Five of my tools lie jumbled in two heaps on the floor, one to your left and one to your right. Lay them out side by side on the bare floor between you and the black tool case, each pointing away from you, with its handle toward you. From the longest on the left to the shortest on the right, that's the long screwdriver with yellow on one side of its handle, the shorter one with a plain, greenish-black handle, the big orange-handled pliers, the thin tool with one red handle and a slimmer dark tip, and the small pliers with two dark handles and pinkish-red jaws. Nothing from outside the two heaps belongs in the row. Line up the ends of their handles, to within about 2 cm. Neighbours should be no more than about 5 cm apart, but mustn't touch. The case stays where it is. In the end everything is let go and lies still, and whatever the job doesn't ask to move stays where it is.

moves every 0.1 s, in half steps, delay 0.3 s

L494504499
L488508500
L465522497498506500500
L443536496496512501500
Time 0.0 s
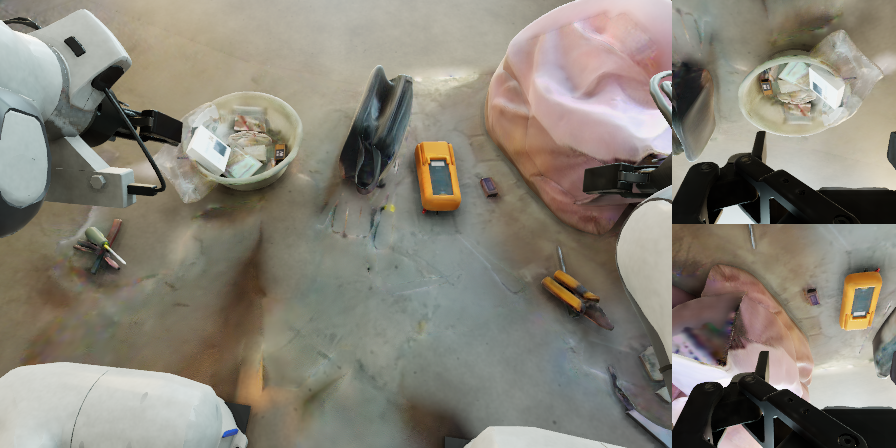C562 R590618324505588548401499512087e554576178 L434618347508588547401502513087e426575197

L414552494488532504500
L398564494483550507500
L388572492477568511500
L386572492472578514500
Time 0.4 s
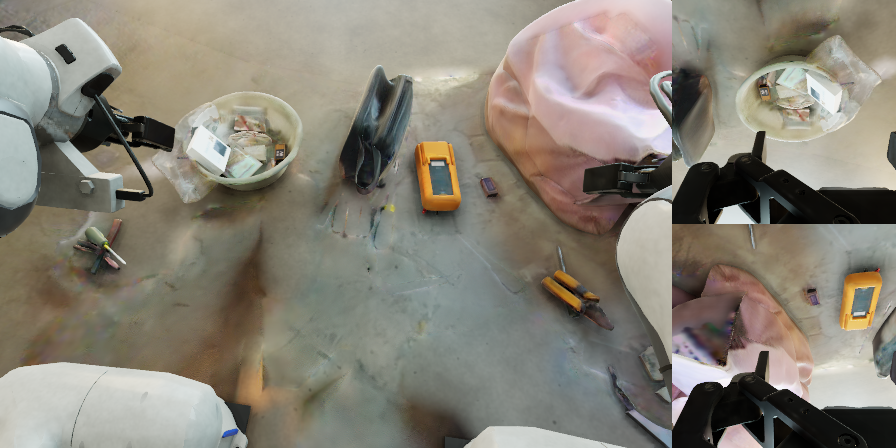C562 R590618324505588548401499512087e554576178 L430621346509589545401502516087e425574198

L387568498470584516500
L387566502469586521500
L383566505471588524500
L379566503472588528500
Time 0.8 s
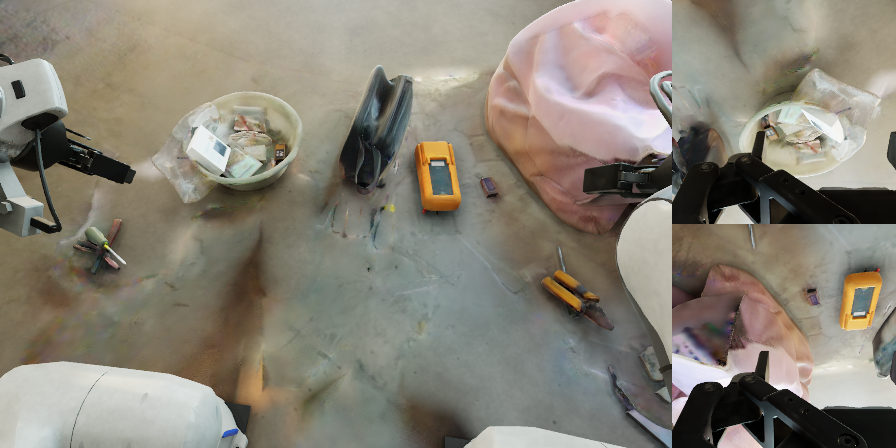C562 R590618324505588548401499512087e554576178 L413633343517593533411500545087e419571203

L377566501476588532500
L375566500478588531500
L378562497482578529500
L382560497486570526500
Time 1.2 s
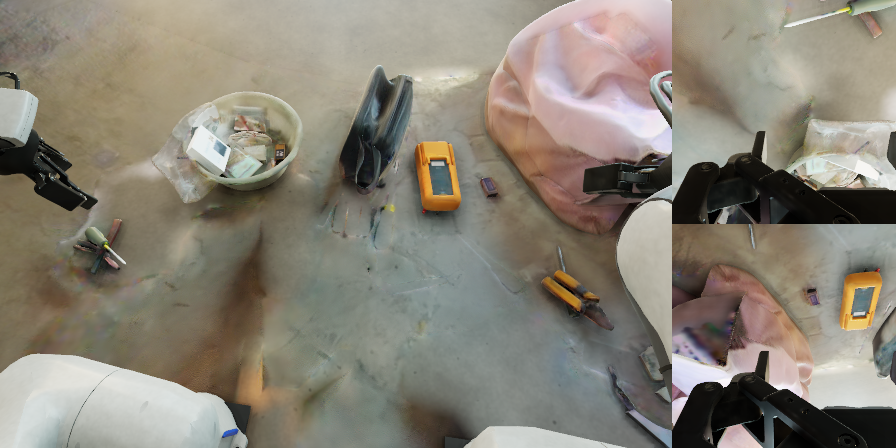C562 R590618324505588548401499512087e554576178 L396645343516598514438498579087e411563216

L399548500491550520500
L414540504494534513500
L440526507497520508500
L457514510499514506500
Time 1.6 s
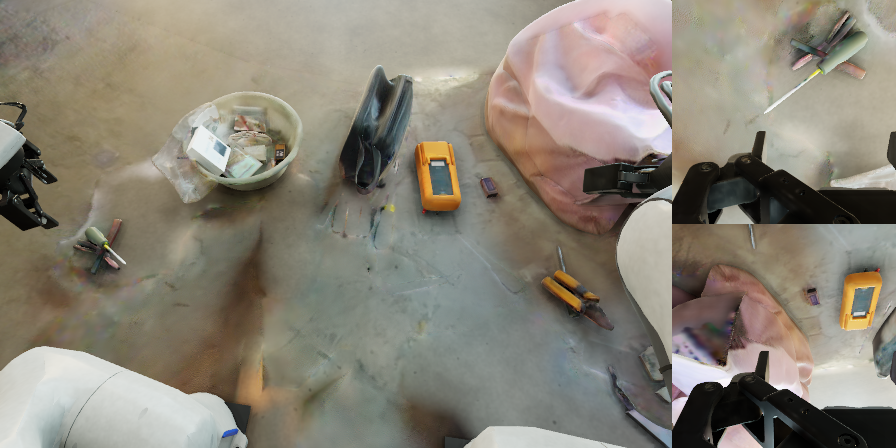C562 R590618324505588548401499512087e554576178 L379655341505600502471499596087e408559227

L473504512499510504500
L484498512501508504500
L488494512501506504500
L489494510
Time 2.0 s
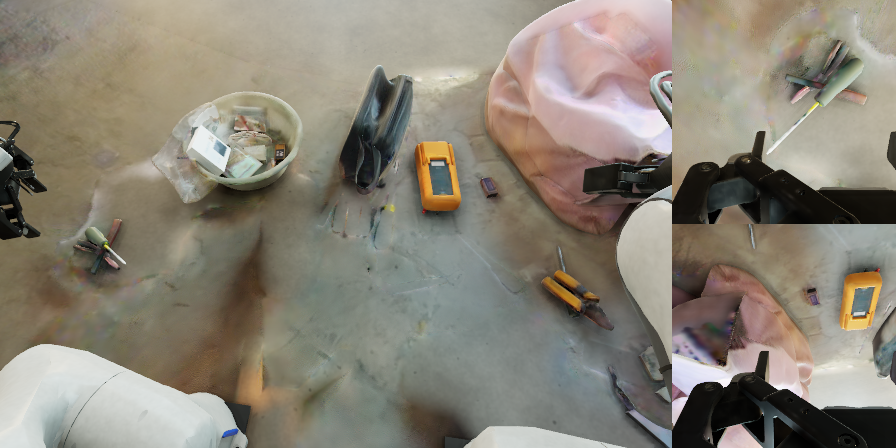C562 R590618324505588548401499512087e554576178 L371660340502600500481500598087e407557231

L489494510
L489494510
L491496509
L495498505
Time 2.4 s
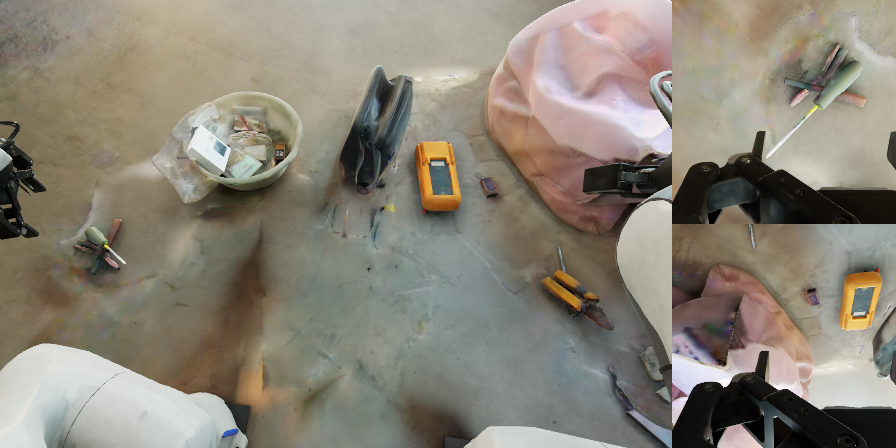C562 R590618324505588548401499512087e554576178 L371661340501600500482500598087e407557232

hold
hold
hold
hold
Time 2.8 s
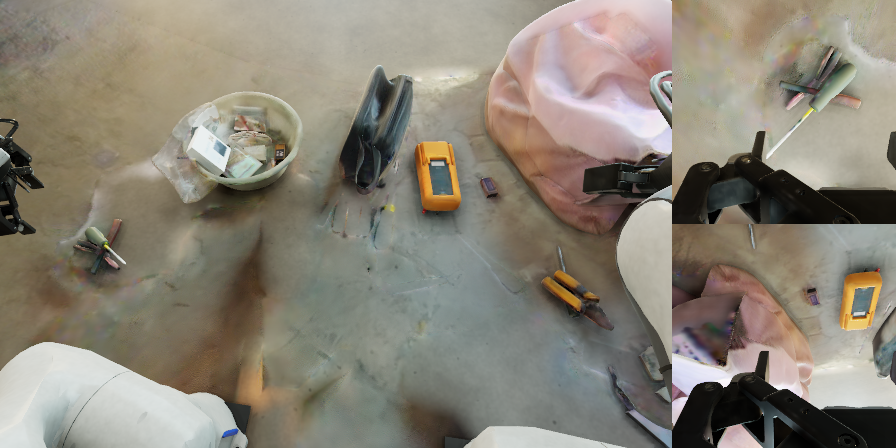C562 R590618324505588548401499512087e554576178 L370660342500600501483499599087e406557233

R504506501 L502506500500500498460
R508514501 L504514501500502498460
R523536503494514501500 L511536507499520496460
R535554503490528501500 L518556512501538492469
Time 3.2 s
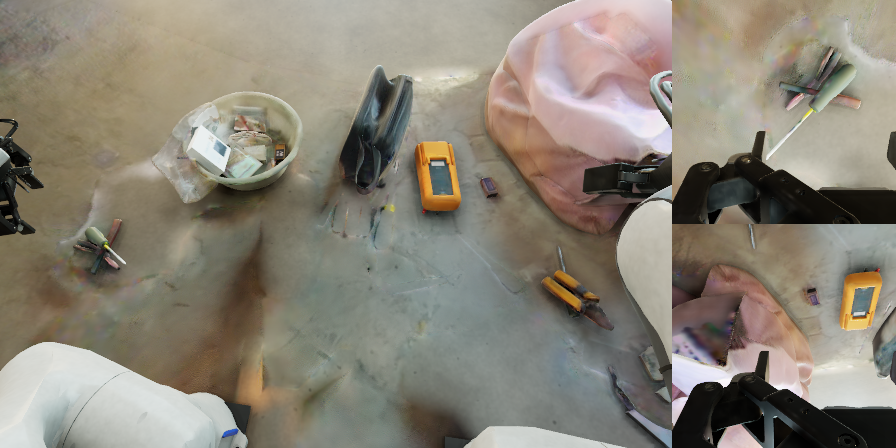C562 R590618324505588548401499512087e554576178 L369660342500600501484499599086e406557233

R551570505482552505500 L525578517498564488479
R560580508474572504500 L531594516498584484488
R564582509471584506500 L533598518495594482500
R564582513469588508500 L531598518495598480500
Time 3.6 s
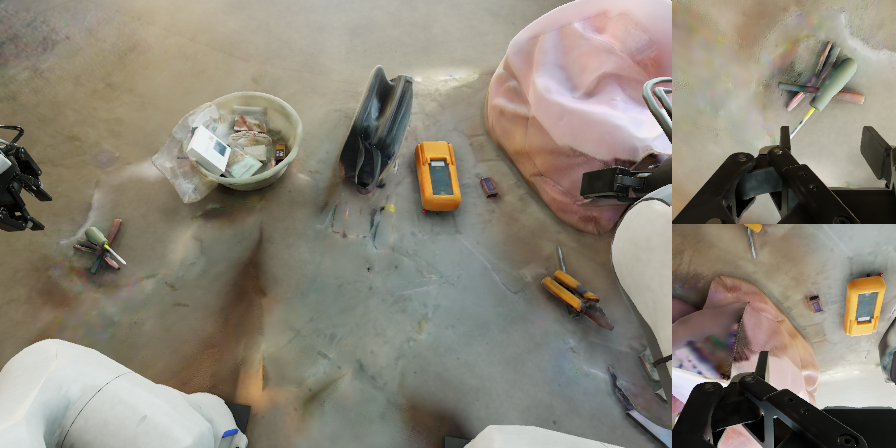C562 R591622324506589545402497519087e552574180 L370664343502600500496500600050e404557236

R565576517472590514500 L523584519494582485500
R561572520472590518500 L517570520497566490500
R557570520475590524500 L508546517497540494500
R553572519478590529500 L506528513500522498500
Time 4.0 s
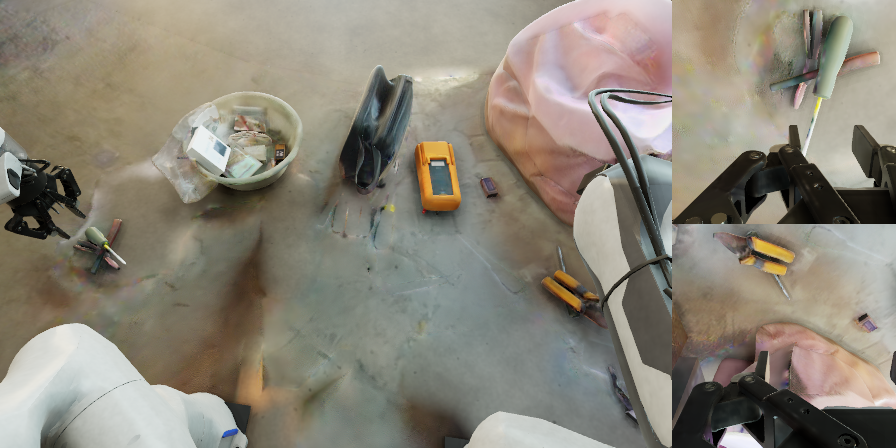C562 R598635323516595527417498556087e545565193 L375679345511599495541500591043e396559245

R549574517480590533500 L501512508502510498500
R547574518485590535500 L499504504
R543568516488572530500 L496500503
R539562517491554523500
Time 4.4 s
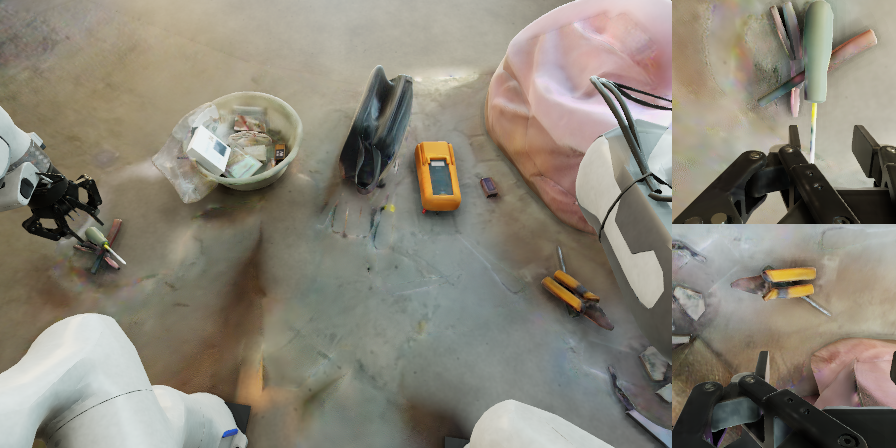C562 R607646324514599510450498587087e545555212 L377687347513599490561501579043e391561253

R529544516494534515500
R520526515497520508500 L503500504
R512510516501512504500
R506500513502508502500
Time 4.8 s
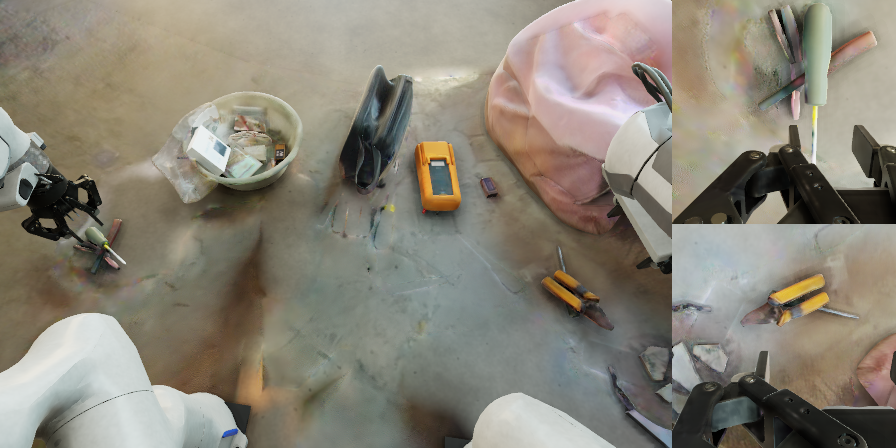C562 R613658324503600501482500598087e552549227 L377688347513599490562500579043e391561253

R504496512504506501500
R503494510504504501500
R503494510504504501500
R503494510504504501500
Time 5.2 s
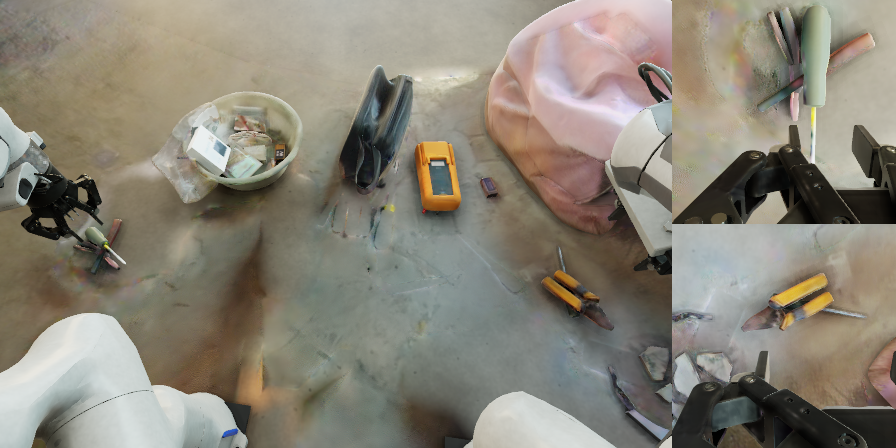C562 R615661325500600499487501599087e555548232 L377687347513599490562500579043e391561253

R503496508
R503498506
hold
hold
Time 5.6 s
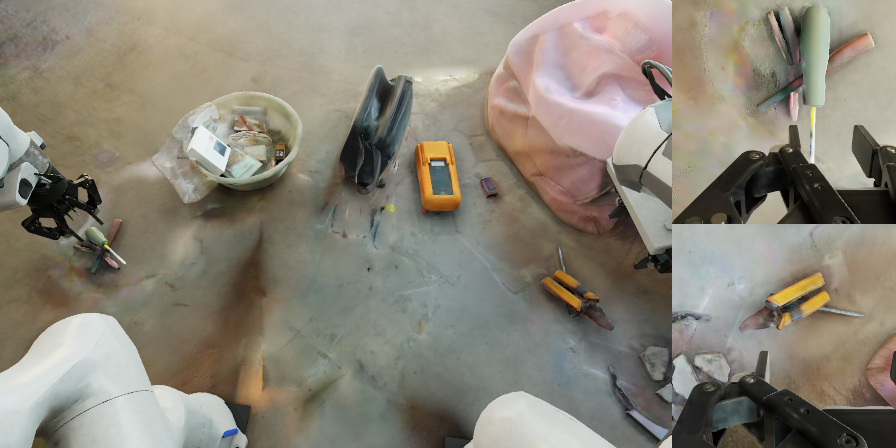C562 R615660325500600500488500599087e555548232 L377687347513599490562500579043e390561253

hold
hold
hold
R500510498500502500484 L498504498
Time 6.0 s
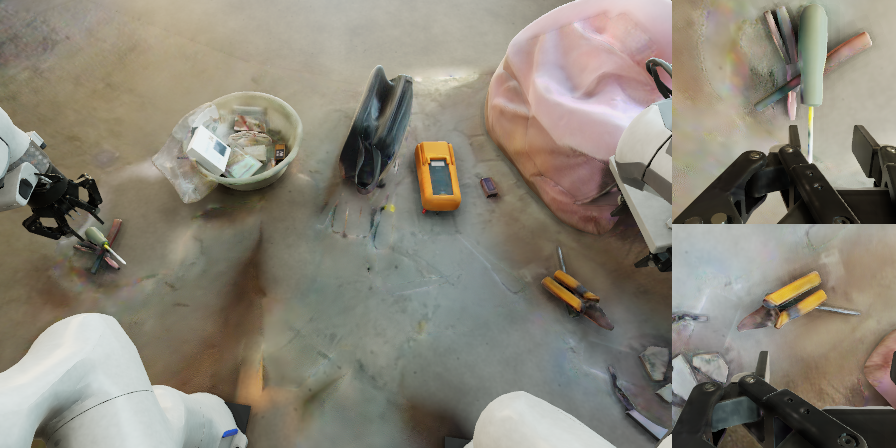C562 R615660326500600501489499599087e555548232 L377687347513599491562499579043e390561253

R501518496500504498484 L494508501
R502542488499532496487 L488520504
R503564479499558492500 L485528510
R502584469497586490500 L486536514
R501594464496604488500 L486538518
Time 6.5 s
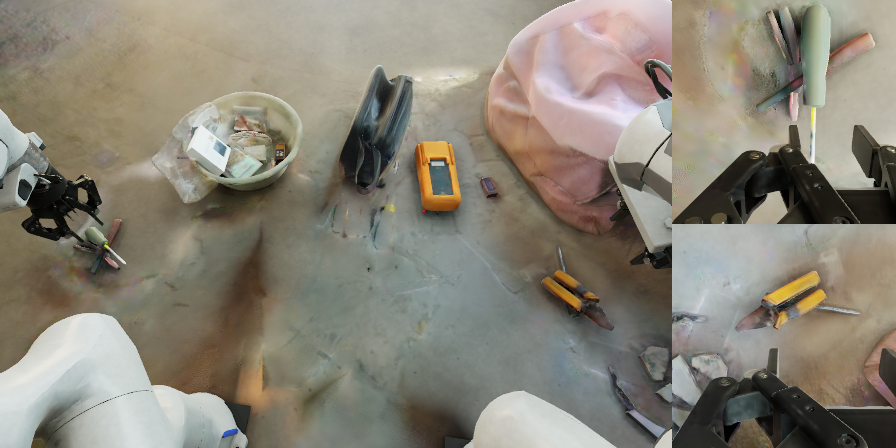C562 R616661326500600501492499600072e556548233 L376688347513599491562499579043e390562253

R503596461494614487500 L488538518
R506596461492618485500 L488540518
R509590462490604487500 L492536517
R509584466490588489500 L494534517
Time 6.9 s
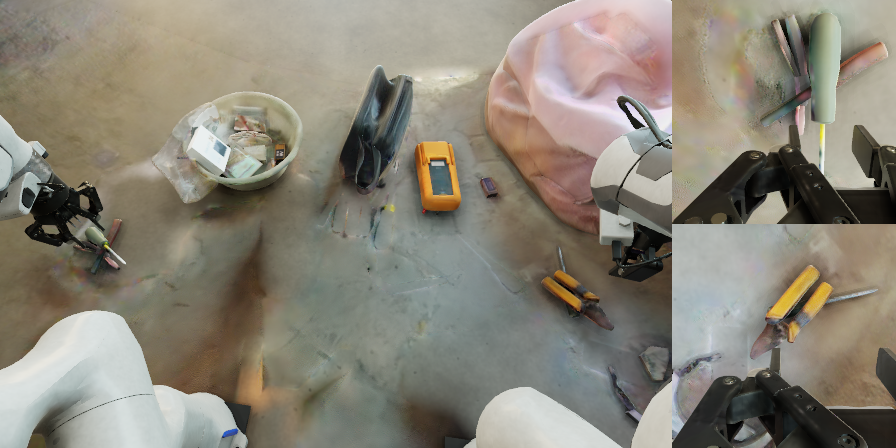C562 R616672324503600499535500594071e556548238 L375694347513599490562499578043e387564255

R508564475493556493500 L494530517500494502500
R507546479495530495500 L494526517501494504500
R506526485495512495500 L494524517501494504500
R506512487497504494500 L492522517499494504500
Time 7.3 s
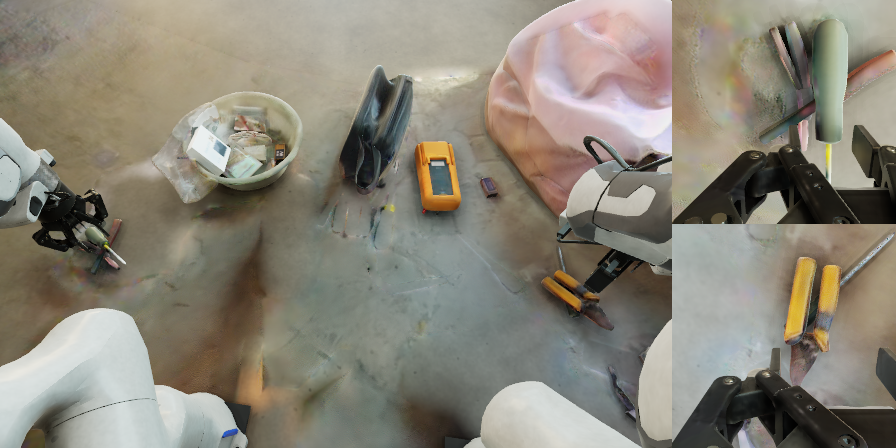C562 R616685320505600493577500563071e560548245 L374700347514599490563499577043e383566257

R505504489497500494500 L492516515
R505500489 L492510515
R505500489497498494500 L490504518
R505500489497498494500 L488498516
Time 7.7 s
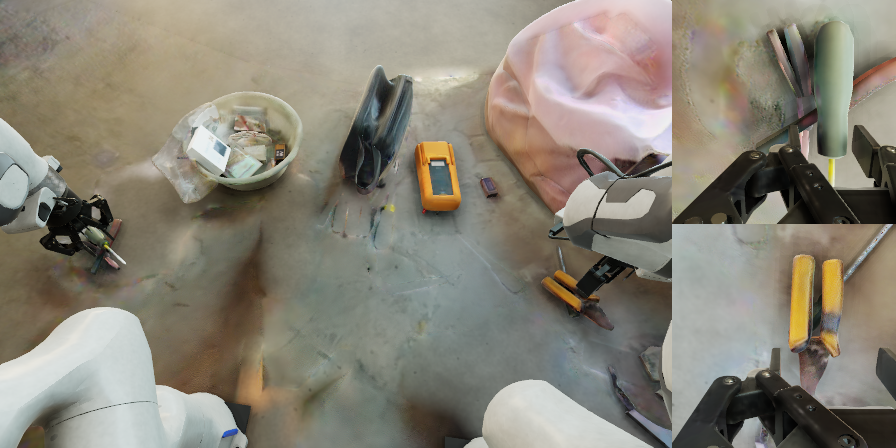C562 R617689319505599491583501555071e564548249 L375705347514599490563499578043e381569259

R503500490 L488496516
R501500492 L488496516
R501500492 L490496516501496504460
R499498496 L492496513500496502460
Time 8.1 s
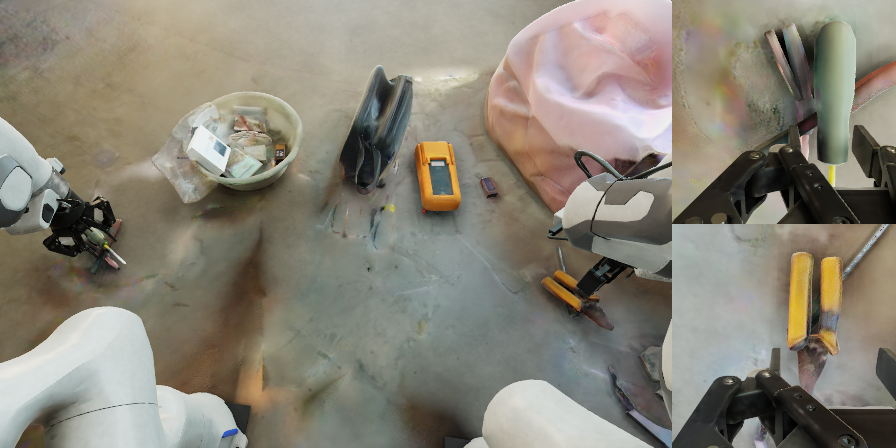C562 R617689319506599490583500555071e564548249 L375706347514598490563499578043e380570260

R499498496 L495498509500498502460
R502496498 L496500503500498500469
R502496498 L500494500500500500476
R502496500 L500488498500500500476
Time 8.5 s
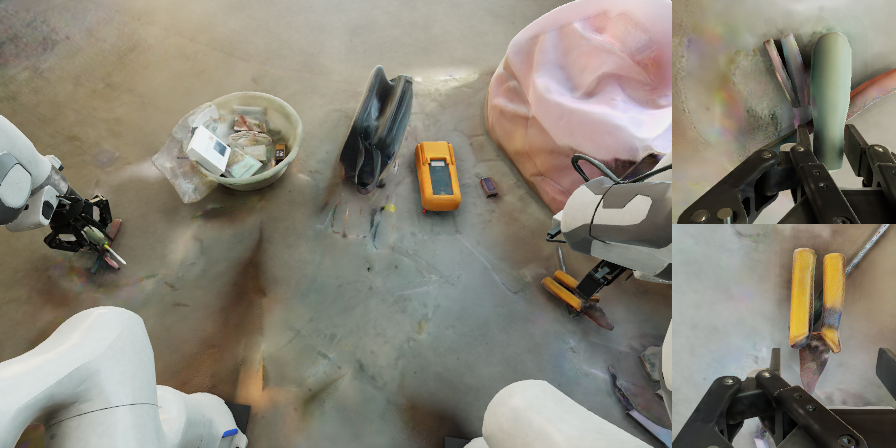C562 R617690318507599490583500556071e564548249 L374706349513599490562500579027e380570261

L500470498500500500476
L500452498
L501432496
L500418488
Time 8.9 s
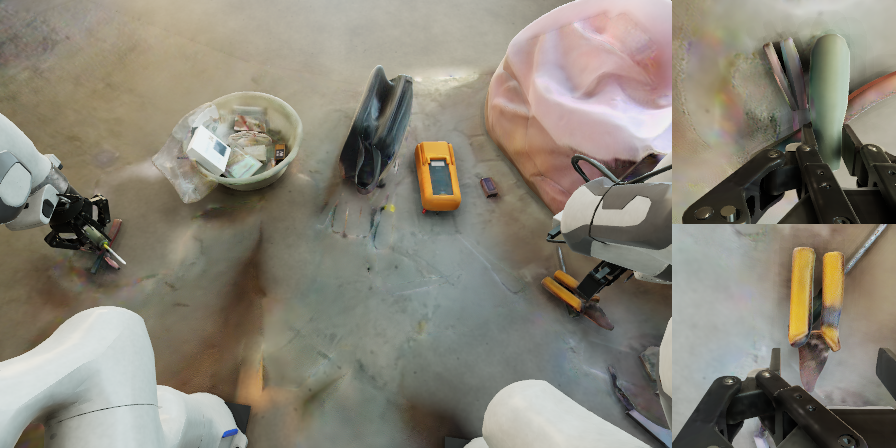C562 R617689318507599490583499556071e563548248 L373706349513599490561500579024e380570261

L499410482
L499408478
L501414476494506501490
L502422473494506499490
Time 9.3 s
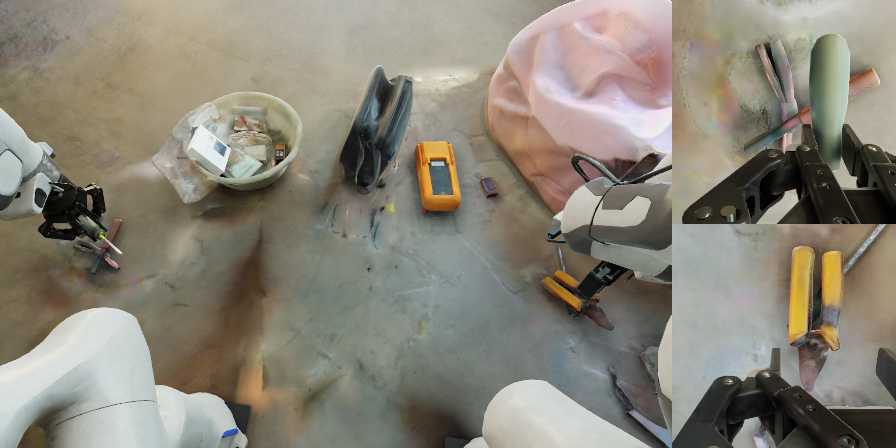C562 R617689318508599490583499556071e563548248 L373698352513599493560498580024e381568257

L504442473494506499490
L505460475494506499490
L506476475493506497490
L508486475493506497490
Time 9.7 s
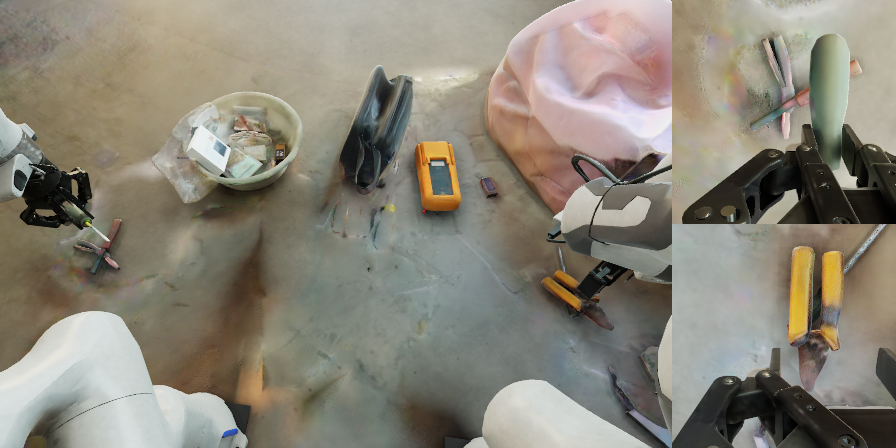C562 R617689318508599490583499556071e563548248 L373686352512599493559498581024e385565252

L509490477493508497490
L507492477493508497490
L507492477493508497490
L507492479493506497490
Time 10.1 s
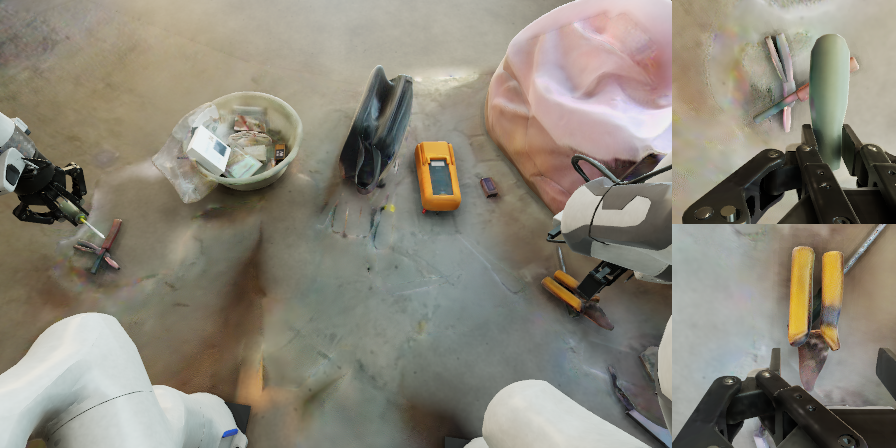C562 R617689318508599490583499556071e563548248 L372683352512599493559498581024e387564251

L503494481496506499490
L502496486
L501500490
L503502493
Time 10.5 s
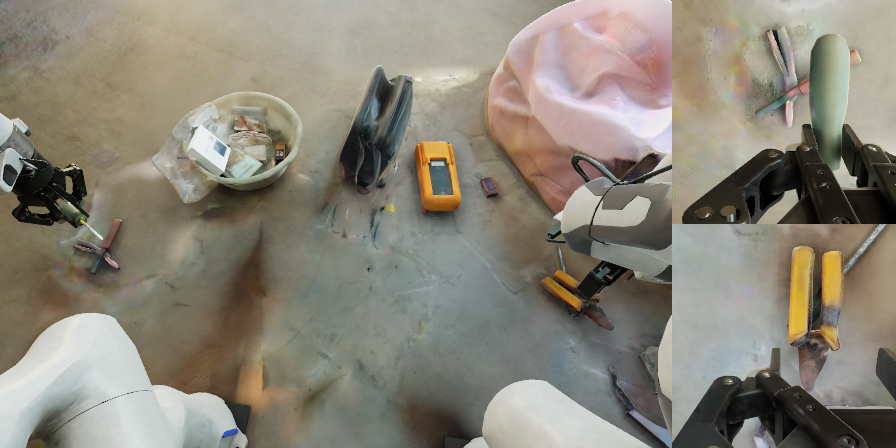C562 R617689318508599490583499556071e563548248 L373682350513599492560498580024e387564251

L506504497
L506504499
L502504502
hold
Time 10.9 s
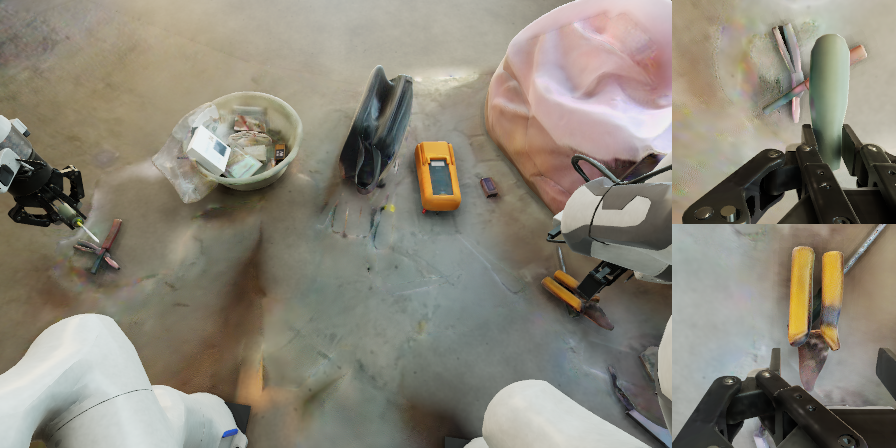C562 R617689318508599490583499556071e563548248 L373681349513599490562500579024e389562251

hold
L501500504
L501500504
L501500504
L501500504
L501500506
L501500504
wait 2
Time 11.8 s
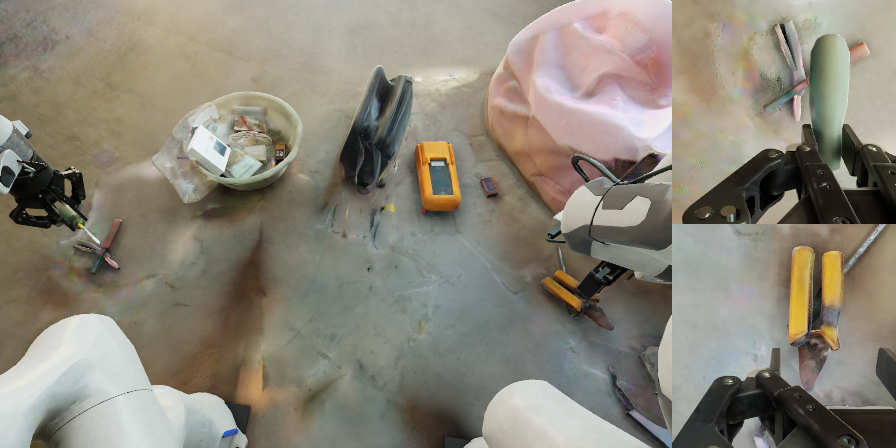C562 R617689318507599490583499556071e563548248 L373682348513599490562500579024e389562251

hold
R496506503 L508498503
R495512507 L517494504
R490534514 L543484506500494500490
R487552522 L570472508498488500490
R486568528 L609464511498466500490
R488578528 L635462513496448503490
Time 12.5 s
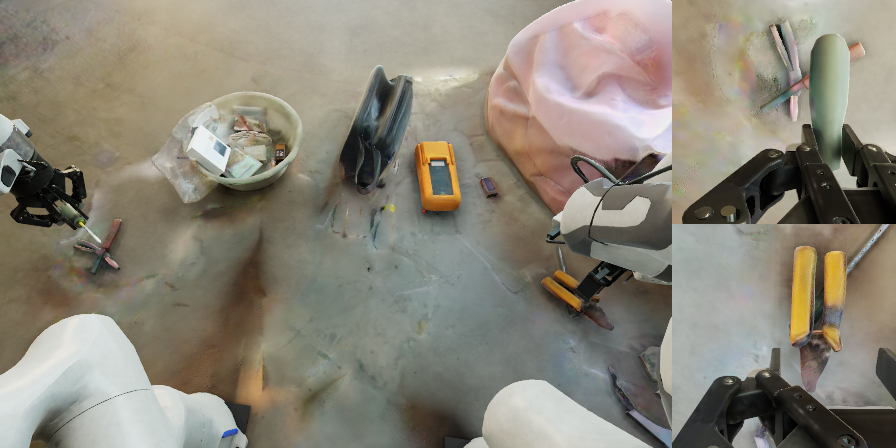C562 R617690317507599489583500556071e564548249 L374681349513599491562499578024e390562250

R493574523 L657468512496420503490
R497568521505504503500 L667478512496400503490
R499556520507504503500 L673492510494386503490
R501548520506502501500 L673504508494378501490
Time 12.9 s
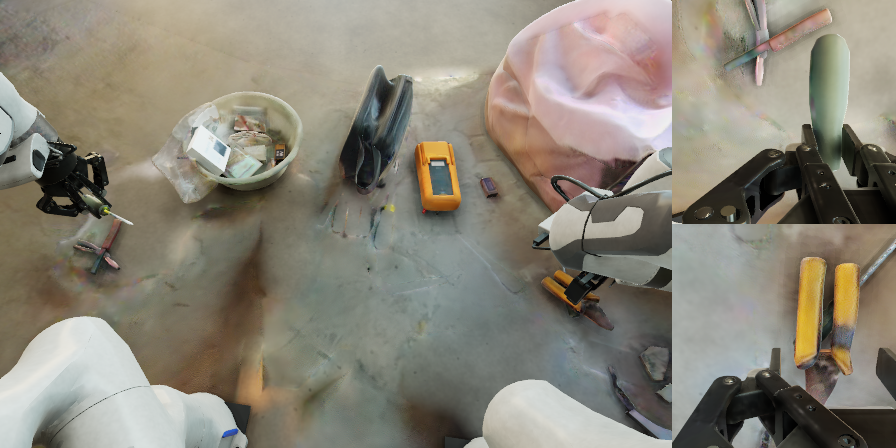C562 R615698318508599488582500557071e571549254 L390675353515599494548498588024e393560248

R503536518 L670512500492378503490
R503526518 L667518494491378505490
R502516516 L657520482488382512490
R502508516 L650522473482384519490
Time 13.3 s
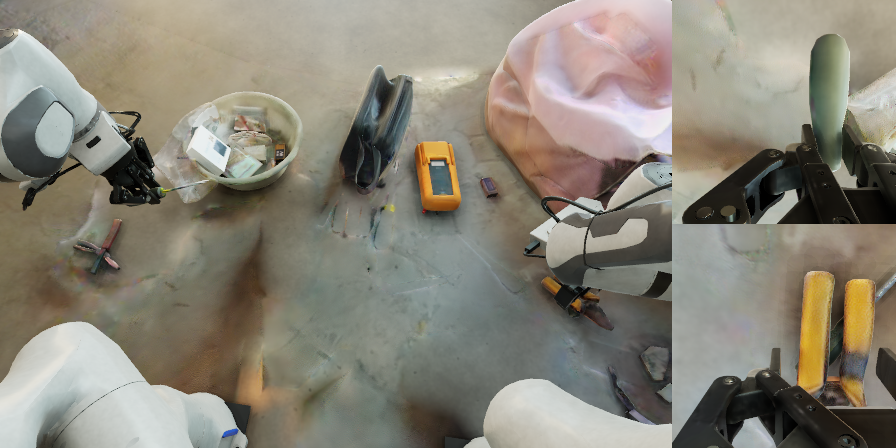C562 R615706319507599488583501556071e579551260 L418670357517598504495497600024e400556246

R500504514 L639522456479388521490
R500502514 L633522445475390522490
R500502514506502499460 L623528426471392520490
R499502510504502499460 L611530411466394517490
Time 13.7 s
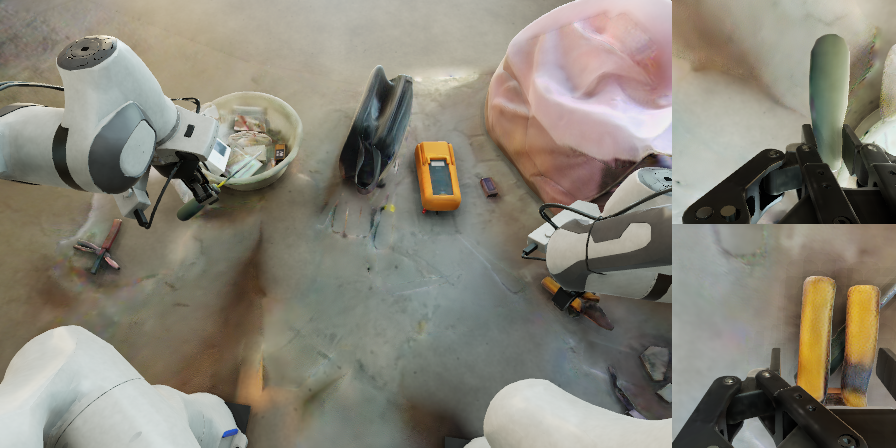C562 R615709319507599488583501556071e582553262 L443670355510599508441499581024e410552247

R499502506502502500460 L590554410464404515490
R499502504500500500460 L581576418464412513490
R498496502500500500460 L561612435465430511490
R498492502500500500460 L549640447465448509490
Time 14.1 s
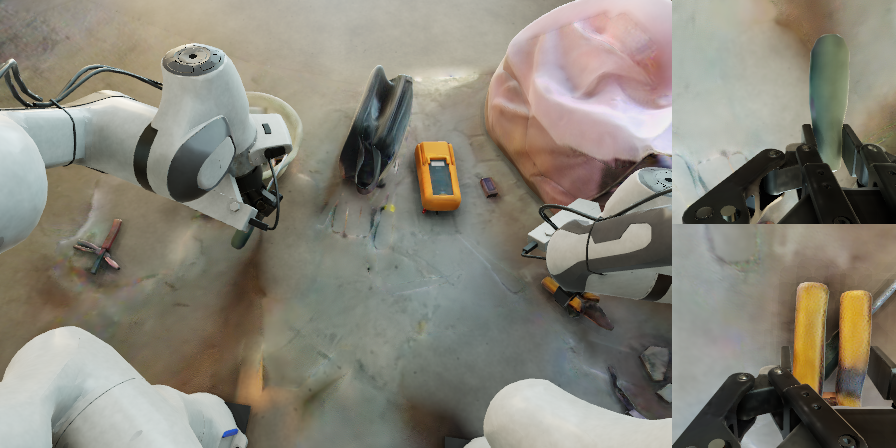C562 R615709320507599490583500556055e582553262 L463673345501600499408501540024e421549251

R500476502500500500460 L534648467473468508490
R500460502 L520648481481482509490
R498434502 L511626492489490508490
R498410498 L508604497493498505490
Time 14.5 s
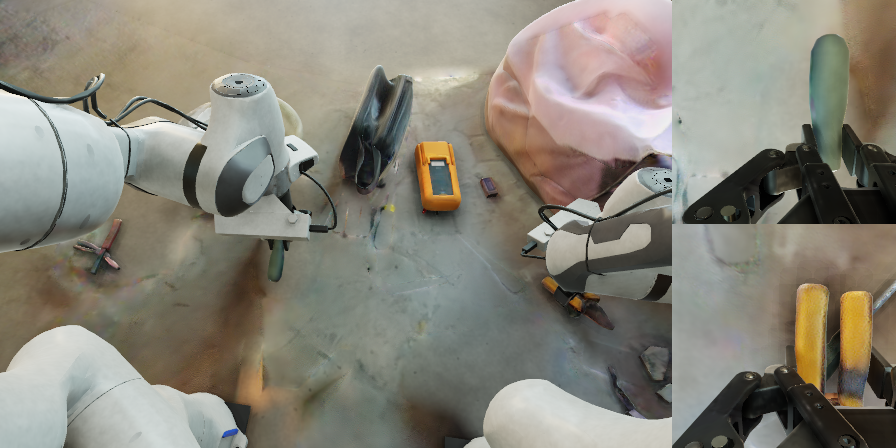C562 R615709320507599490583500555052e582553262 L473685335502599484400503507024e431548261

R497390492 L506582501494500503490
R496380488 L506568501
R494386487 L506552499
R490400485 L506542497
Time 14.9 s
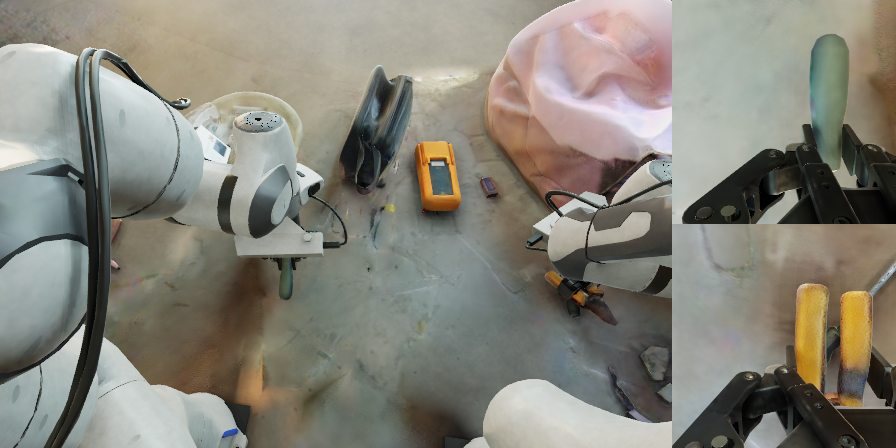C562 R616704322506599491584500554052e578551259 L474702334501598479400501500024e443550275

R488424486 L505528495
R488446484 L505520495
R488464486 L505514495
R488476486 L505512495
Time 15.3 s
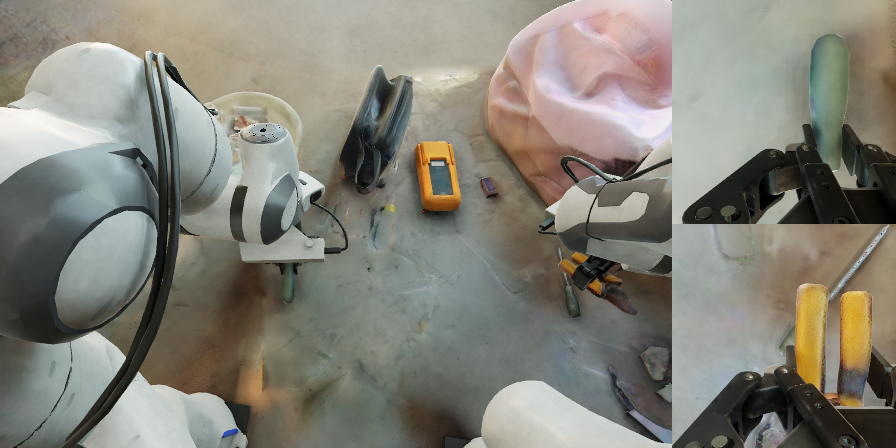C562 R617691323508599491584498554052e568549252 L474709334501598479400500499024e448552281

R486482486497498505490 L505514493
R486484486497498505490 L505514491
R486484486499498504490 L503512493
R488484490 L503510495
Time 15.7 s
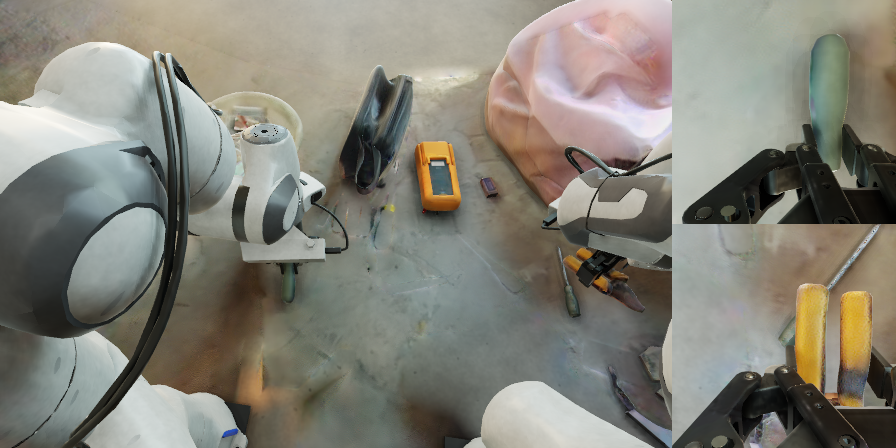C562 R617688323509599491584497554052e564548249 L474709335501598479400500500024e449552282

R493486493 L502506498
R495492493
R497498494
R497502496
